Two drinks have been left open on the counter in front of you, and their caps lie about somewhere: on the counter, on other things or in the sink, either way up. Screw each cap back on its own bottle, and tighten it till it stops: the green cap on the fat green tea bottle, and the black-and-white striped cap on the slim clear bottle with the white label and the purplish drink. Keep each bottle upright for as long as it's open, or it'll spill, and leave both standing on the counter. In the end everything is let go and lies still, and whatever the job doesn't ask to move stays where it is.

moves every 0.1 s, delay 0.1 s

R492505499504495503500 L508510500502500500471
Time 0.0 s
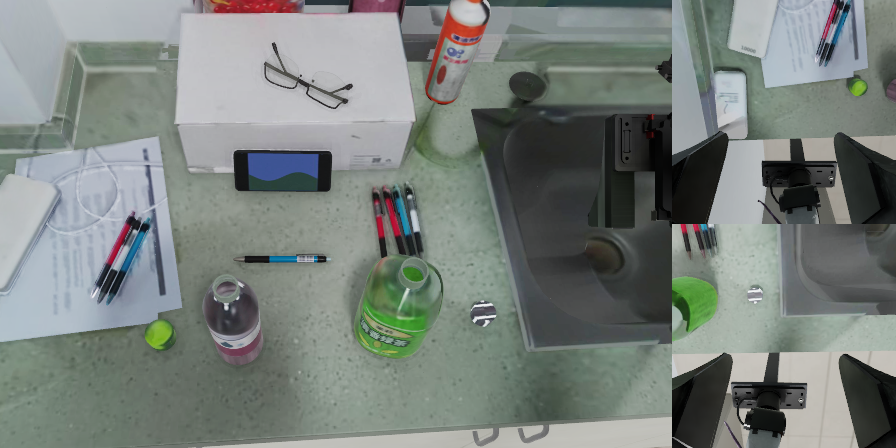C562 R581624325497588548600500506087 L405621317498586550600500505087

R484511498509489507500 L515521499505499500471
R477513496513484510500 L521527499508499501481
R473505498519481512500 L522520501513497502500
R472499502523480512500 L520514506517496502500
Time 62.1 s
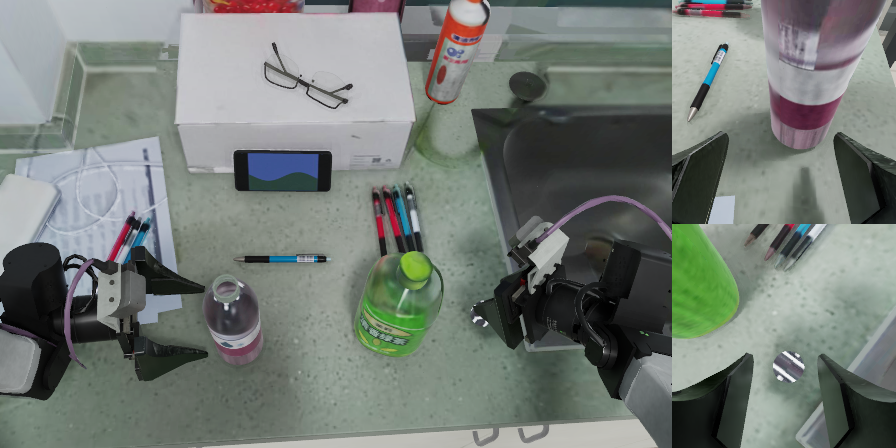C562 R561681325442556560572499570052 L466685314598511517517498402087

R507509501497504498500 L501499484502506497500
R507507501497504498500 L501499483501506498500
R505505500498503498500 L501499485500505498500
R503504500 L501499490500504499500
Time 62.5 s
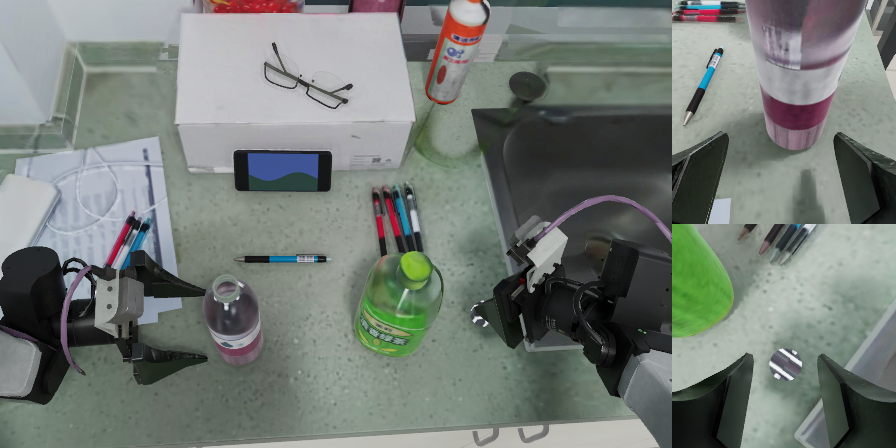C562 R561683325444557560573499568052 L466685312598510515515500401087

R502502500 L501499494
L500499497
L500499499
hold
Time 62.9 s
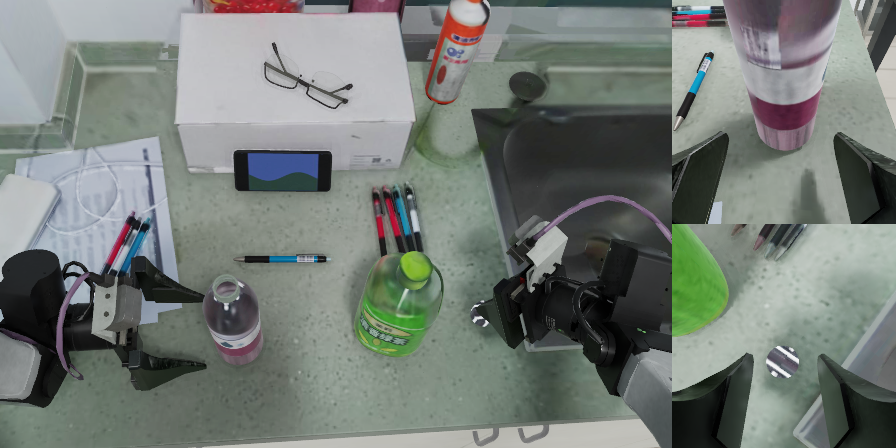C562 R562684325446559560574499567052 L467685310599509511511501401087

hold
hold
hold
hold
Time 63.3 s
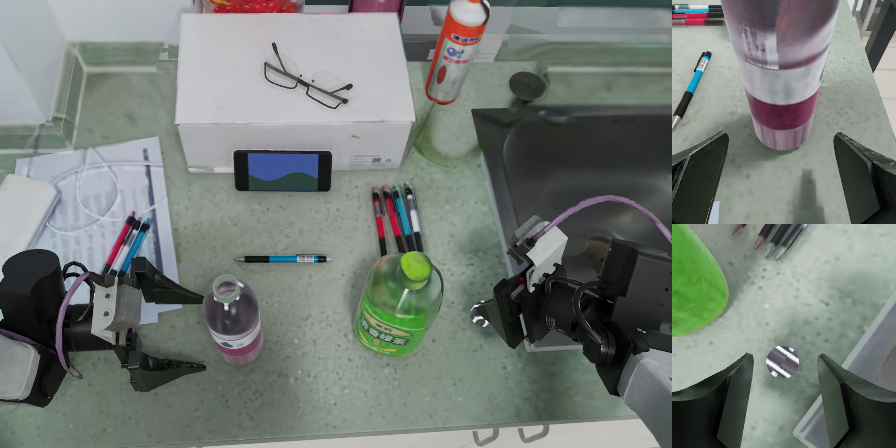C562 R562684325446559560574499567052 L467685309599509511511500401087

hold
hold
R500510499 L511500502
R501518499 L520500503
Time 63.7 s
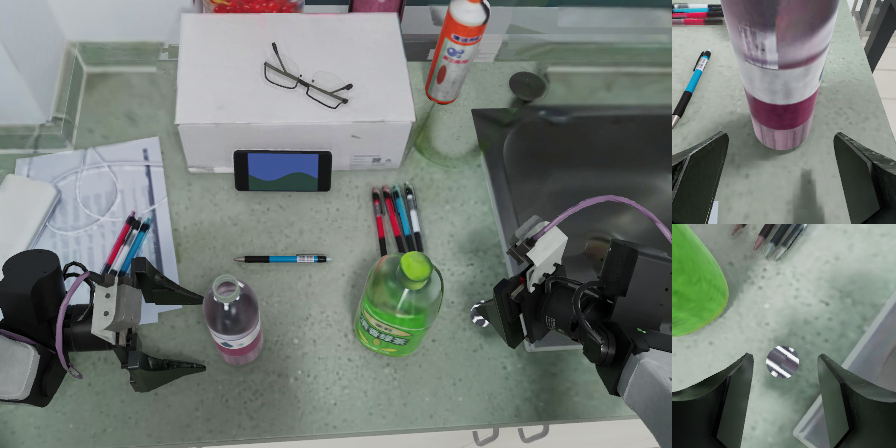C562 R562684325446559560574499567052 L467685309599509511511499401087

R500520498 L520500504
R500518499 L518503506500497500500
R501512502503499500500 L515504509499495500500
R501511503504499500500 L514504509499495500500
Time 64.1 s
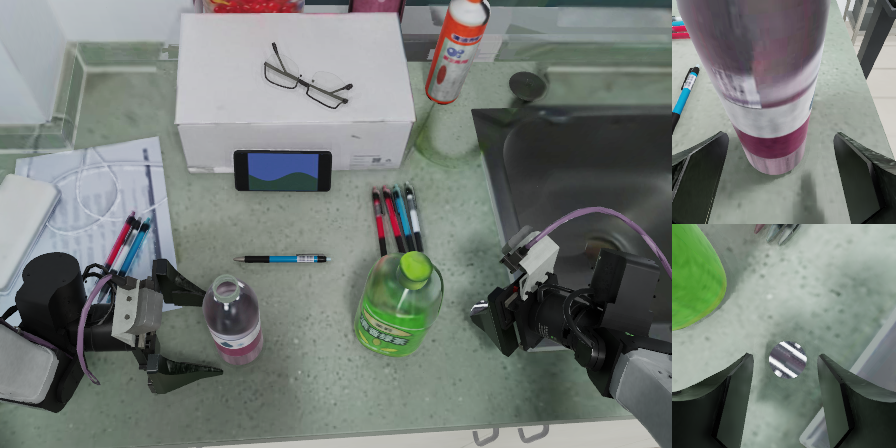C562 R562690324446560559574502567052 L473684308599509507507501400087

R501509502503499500500 L512503509500495499500
R501506502503499500500 L509502511500495499500
R501505502503499500500 L508502511500495499500
R500506501 L509501511501495500500
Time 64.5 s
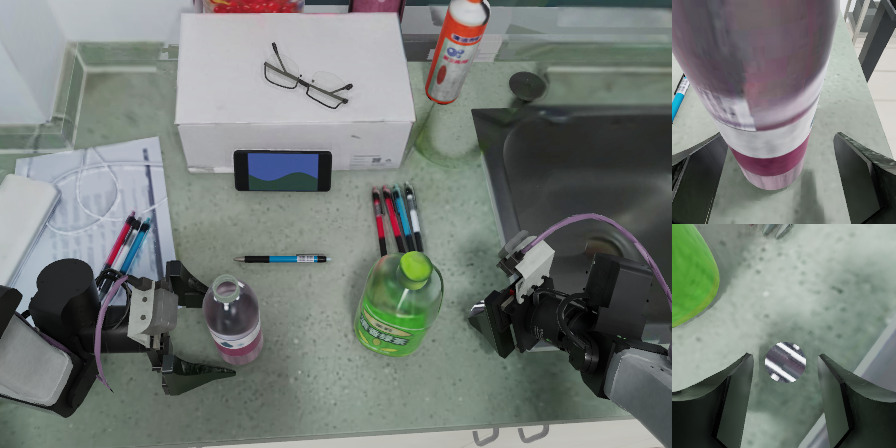C562 R562693325446560559574501567052 L477685308599509508508499400087

R500508499 L510501511501496500500
R500508500 L510501512501496500500
R500505500 L508501512501495499500
R500503500 L505502511500495499500
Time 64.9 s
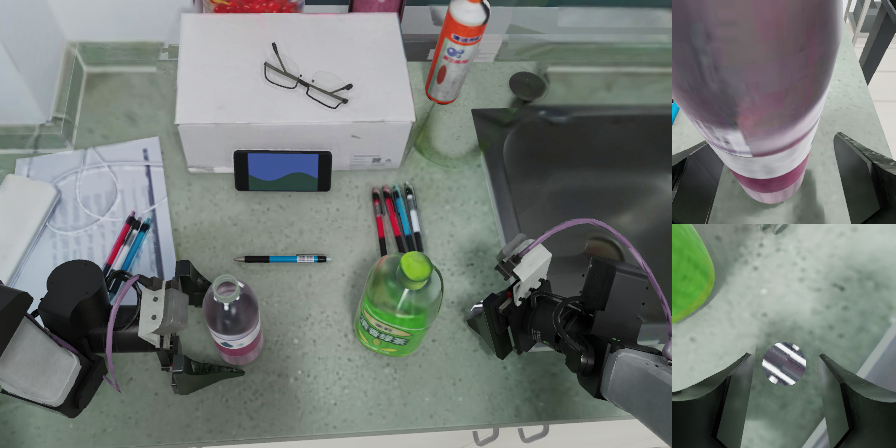C562 R562696325446560559574501567052 L480685308599509508508500400087

L502502510500495499500
L501501510501496499500
R500501498 L501501509501496499500
R499502497 L501502509501496500500
